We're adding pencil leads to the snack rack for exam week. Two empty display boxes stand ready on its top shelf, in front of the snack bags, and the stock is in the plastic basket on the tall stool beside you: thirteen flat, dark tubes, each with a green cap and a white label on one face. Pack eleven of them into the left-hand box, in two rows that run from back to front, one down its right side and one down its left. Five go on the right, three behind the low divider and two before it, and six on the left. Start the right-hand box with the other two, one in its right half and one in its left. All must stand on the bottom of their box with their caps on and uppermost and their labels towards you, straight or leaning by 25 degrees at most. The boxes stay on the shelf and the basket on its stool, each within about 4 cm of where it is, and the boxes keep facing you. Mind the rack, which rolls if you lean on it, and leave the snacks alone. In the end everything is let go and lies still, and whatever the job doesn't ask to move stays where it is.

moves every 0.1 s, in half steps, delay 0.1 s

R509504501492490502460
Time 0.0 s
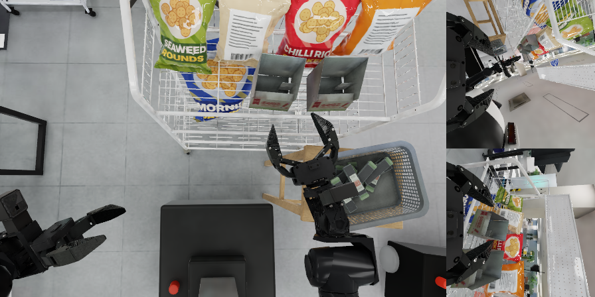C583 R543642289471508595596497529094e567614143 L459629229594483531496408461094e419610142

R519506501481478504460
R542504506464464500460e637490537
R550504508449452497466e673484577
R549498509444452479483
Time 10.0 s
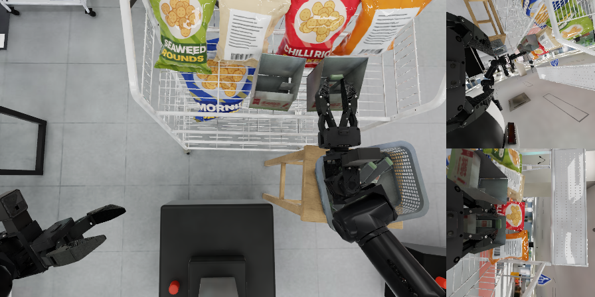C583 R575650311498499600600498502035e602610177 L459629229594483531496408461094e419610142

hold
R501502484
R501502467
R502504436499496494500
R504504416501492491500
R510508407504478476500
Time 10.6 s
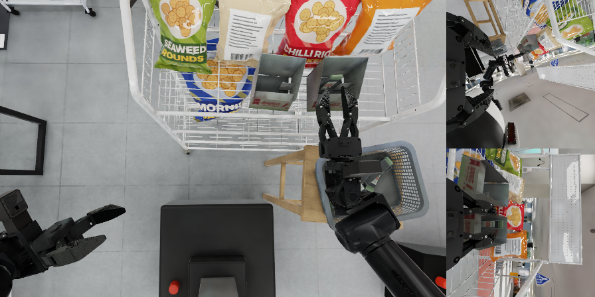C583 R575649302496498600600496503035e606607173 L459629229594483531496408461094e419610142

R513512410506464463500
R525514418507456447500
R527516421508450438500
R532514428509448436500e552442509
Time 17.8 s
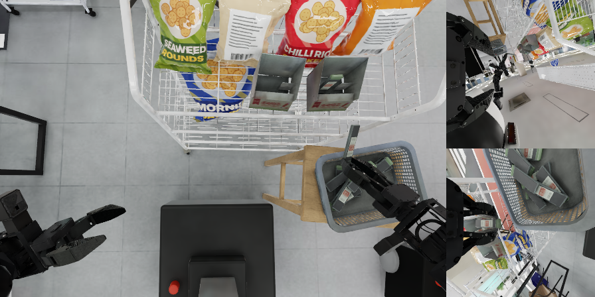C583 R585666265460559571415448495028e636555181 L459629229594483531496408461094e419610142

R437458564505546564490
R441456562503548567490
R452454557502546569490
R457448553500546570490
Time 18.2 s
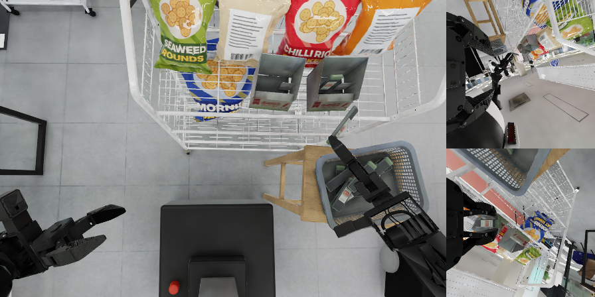C583 R575660276463542583445418517028e634567179 L459629229594483531496408461094e419610142

R471444550498544571490
R472442544497542573490
R485440543494542573490
R490440539491542574490
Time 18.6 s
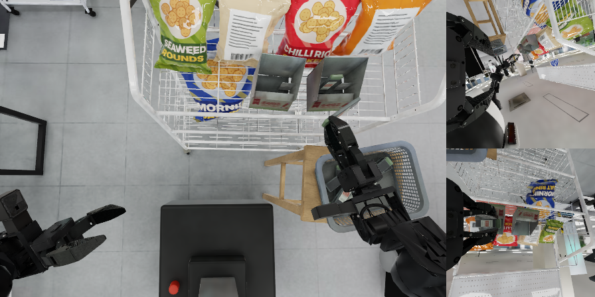C583 R569648286476527593508405530028e630577175 L459629229594483531496408461094e419610142

R503438538491540574490e485530473
R509438537490540575490e482532466
R525446534488540574490
R528446534490538575490
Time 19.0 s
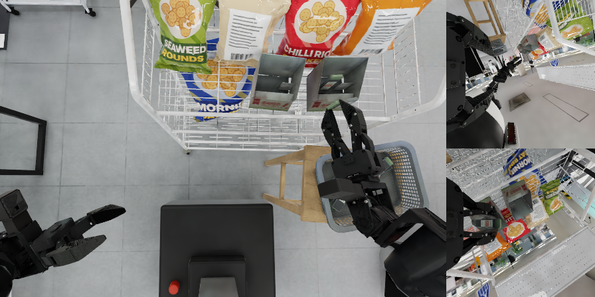C583 R570639292488527596558424529028e627582171 L459629229594483531496408461094e419610142

R544458532489536577490
R554468532490534578490
R565482529493532570490e460546456
R569494527495530564490e455548460
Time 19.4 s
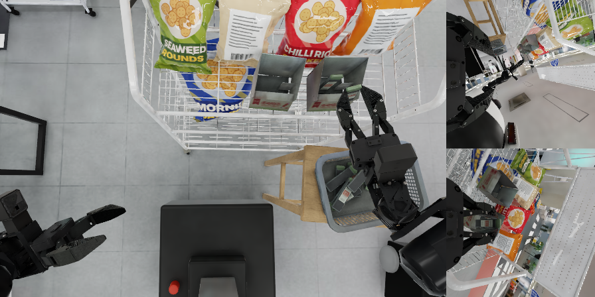C583 R577632298495531595594470514028e623589164 L459629229594483531496408461094e419610142

R555498518497522547490
R540498513501514527490
R518500505499506512490
R509502501
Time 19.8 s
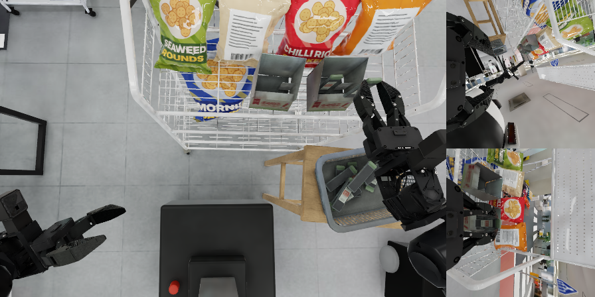C583 R586632302498532595600499502028e617595159 L459629229594483531496408461094e419610142

hold
hold
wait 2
R500504514
R499508530
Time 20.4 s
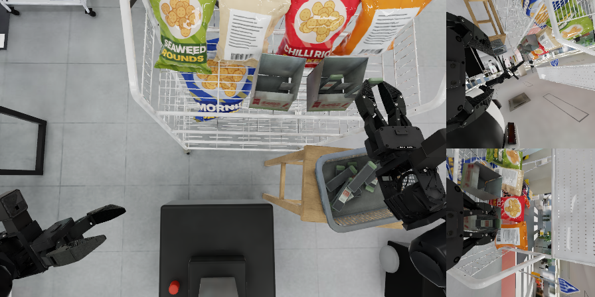C583 R587632303499532595600500501028e616596161 L459629229594483531496408461094e419610142

R499532538502498501490
R497552537
R498574521
R498574511
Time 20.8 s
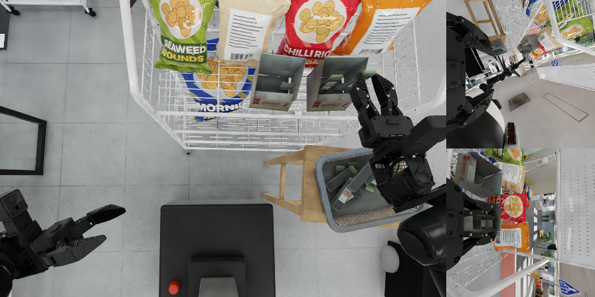C583 R587639309498531595600500502028e614600165 L459629229594483531496408461094e419610142

R499560502
R497542501
R497520501
R497514501
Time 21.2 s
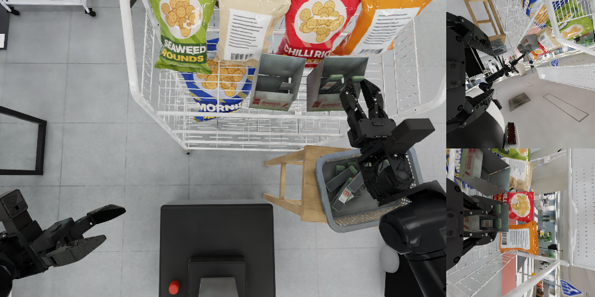C583 R587649309498531595600500502028e610604167 L459629229594483531496408461094e419610142

R497506501
hold
hold
hold
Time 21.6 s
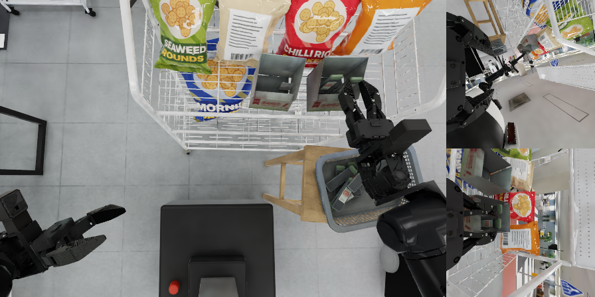C583 R586650309498531595600500502028e609604167 L459629229594483531496408461094e419610142

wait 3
R500500500500500500514
R500500500500500500508
R500500500500500500505
hold
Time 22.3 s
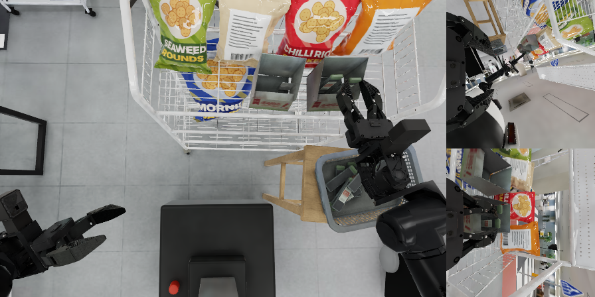C583 R586650309498531595600500502035e609604166 L459629229594483531496408461094e419610142

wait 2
R501496484
R501490470
R507486440496502502500
R509482419493502507500
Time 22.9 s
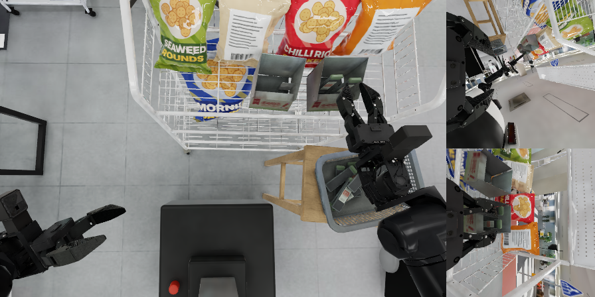C583 R586648304498532595600501502036e612600161 L459629229594483531496408461094e419610142

R520496407476500518500
R533510406463502526500
R547518416450504527500
R552534417438506528500
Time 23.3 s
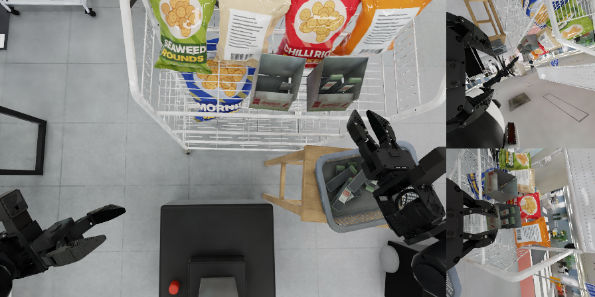C583 R591652284491555583598520497036e620588154 L459629229594483531496408461094e419610142

R561534428433512520500e545446530
R565540433432514514500e541458557
R563546439434518511500
R565554443435524507500
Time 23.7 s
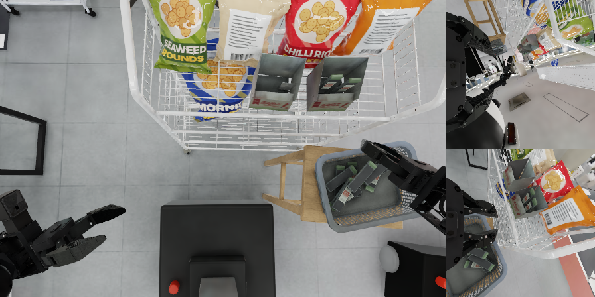C583 R602661269489587548593526475036e628578161 L459629229594483531496408461094e419610142

R557568437440532503500
R556578432445538499500
R543584433453540497500
R541584443460540492500
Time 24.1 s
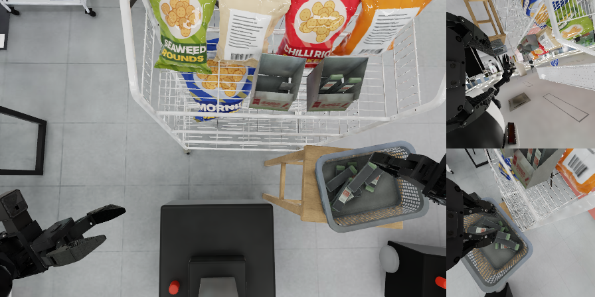C583 R614676255496599513582511444036e631575174 L459629229594483531496408461094e419610142

R520562463475530495500
R506538480485518497500
R506514492494508498500
R500504500
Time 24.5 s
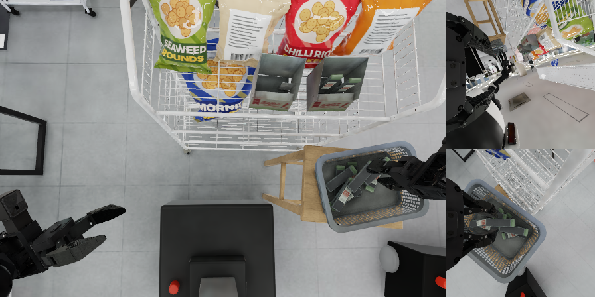C583 R617685250500600500573500431036e629580178 L459629229594483531496408461094e419610142

hold
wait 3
L507498505501502498500e498502506
L525492517504506498500e491506520
L548484533506512495500e482510541
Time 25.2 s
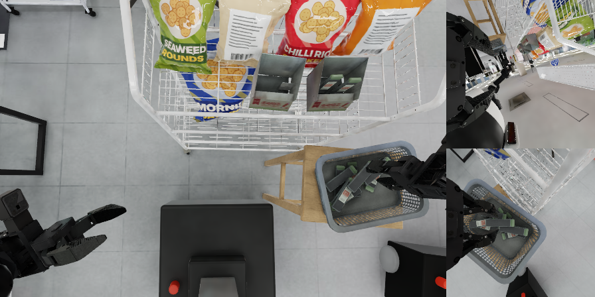C583 R617685250500600500572500431036e629581178 L461628231594482529495408461094e418610145

L570476543509520494500e473512561
L585470546509524494500e467512577
L593468544508526496500e462506588
L598472538504528498500e459500596
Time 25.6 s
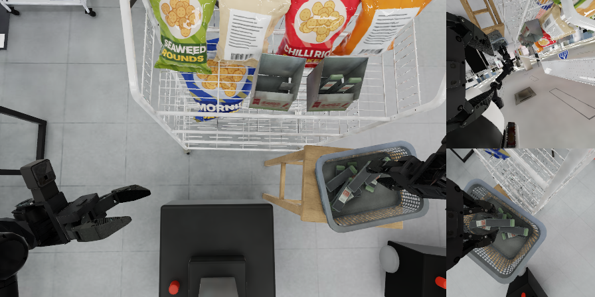C583 R617685250500600500572500431036e629581178 L477622240596477514485411457094e412612158

L595478528501528503500e457490599
L585488521497524508500e457482594
L570502514493520514500e459474588
L555516511490518518500e461468582
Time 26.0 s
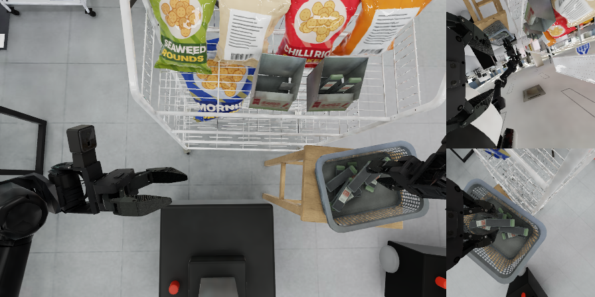C583 R617685250500600500572500431036e629581178 L493619245598480500482410461094e405610174

L538524509489514519500e465464573
L522532510488508521500e468462558
L509532508489504519500e472466544
L503528507492504516500e480472533
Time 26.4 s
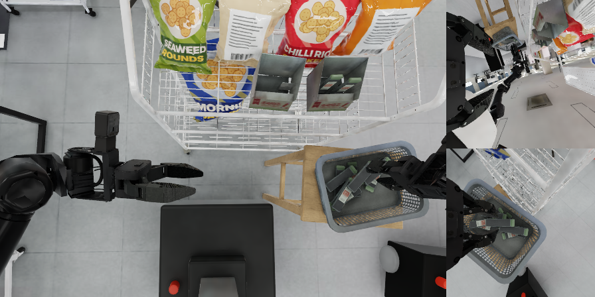C583 R617685250500600500572500431036e629581178 L500624247600493494491405470094e399603187

L499518504493502510500e488484521
L498508503e494492508
L497504501
hold
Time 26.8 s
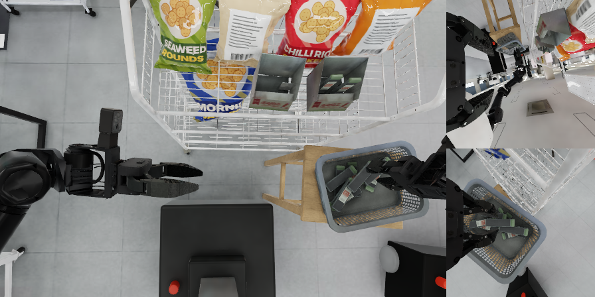C583 R617685250500600500572500431036e628581178 L501627247600498492496404473094e396600191

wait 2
R498508499500500500507
R498516499500502500507
R496532499499502502506
R494540501
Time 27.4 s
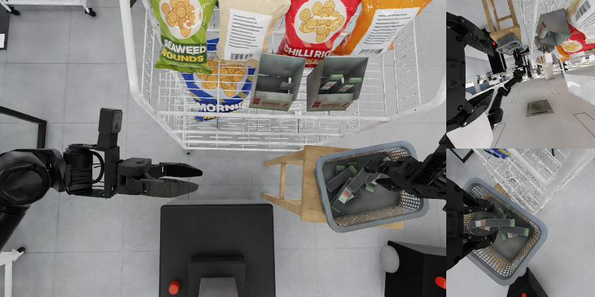C583 R616688250500600500572500430041e627583178 L500627248600498493496404473094e396600191

R496538499
R498532499
R500524500
R500518500
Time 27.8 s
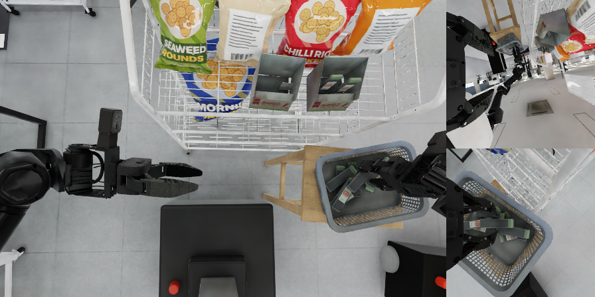C583 R616695250499600500572500430042e625587180 L500627248600498493496404473094e396600191

R500512500
R500508500
hold
hold
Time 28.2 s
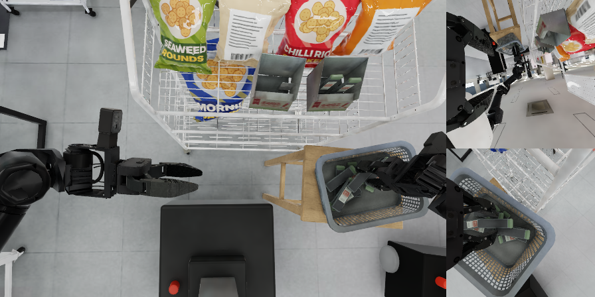C583 R616697250499600500571500430042e624588180 L500627248600498493496404473094e396600191

hold
hold
R500500500501500498477 L500500500500500500460
R500500500500500500477 L500500500500500500460
R500500500500500500482 L500500500500500500460
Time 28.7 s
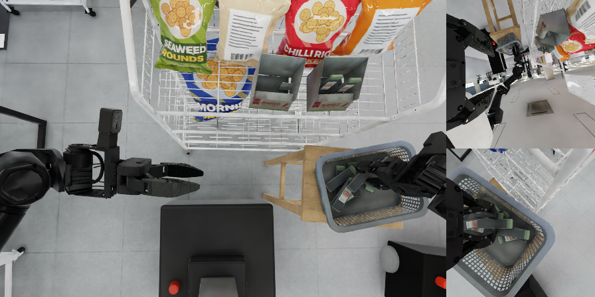C583 R616697250500600500572500430029e624588180 L500627248600498493496404473077e396600191

R502500501500500500492 L500500500500500500467
R500500500500500500492 L500500500500500500483
R500500500500500500492 L500500500500500500492
hold
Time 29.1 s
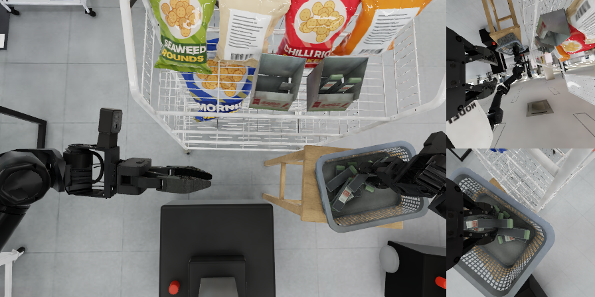C583 R616697250500600500572500430029e624588180 L500627248600498493496404473045e396600191

hold
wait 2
R498482499502498501490
R497466498502496501490
R490434500512482508490
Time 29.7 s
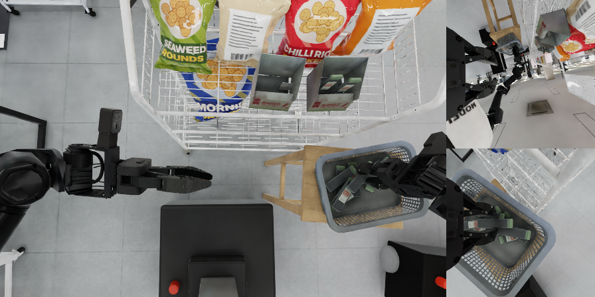C583 R615694250499600500573501431029e626584179 L500627248600498493496404473045e396600191

R479412503519470515490
R461410512526456522490
R437422522531450529490
R421436531531452533490 L506502502
